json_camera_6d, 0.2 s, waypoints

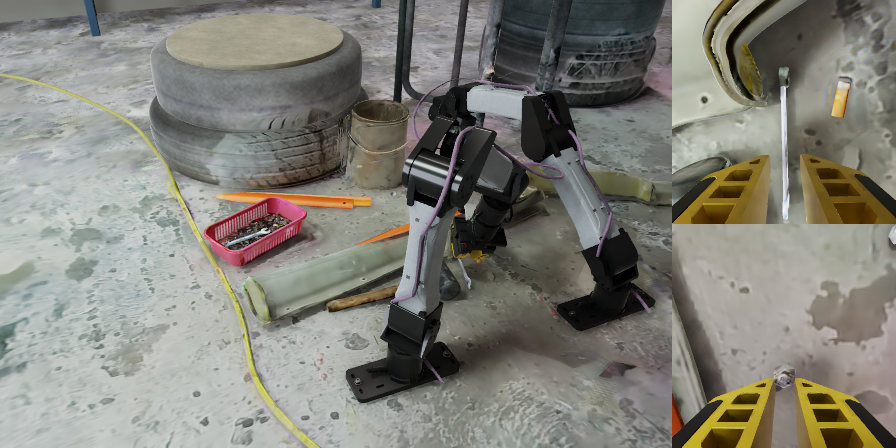R 278 -97 1446, -18 86 48, -33 -51 79, 12. L 283 65 1212, -12 60 79, 99 5 11, 20. Camera 788, 0 -83 -56
{"right": {"position": [0.278, -0.097, 1.446], "rotation": [-0.925, 0.019, -0.378, -0.335, -0.509, 0.793], "gripper": 0.012}, "left": {"position": [0.283, 0.065, 1.212], "rotation": [-0.022, -0.801, 0.598, 0.993, 0.053, 0.108], "gripper": 0.020}}

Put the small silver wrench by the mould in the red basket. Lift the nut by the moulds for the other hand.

{"right": {"position": [0.278, -0.097, 1.446], "rotation": [-0.925, 0.019, -0.378, -0.335, -0.509, 0.793], "gripper": 0.009}, "left": {"position": [0.283, 0.066, 1.218], "rotation": [-0.038, -0.816, 0.577, 0.991, 0.045, 0.129], "gripper": 0.020}}
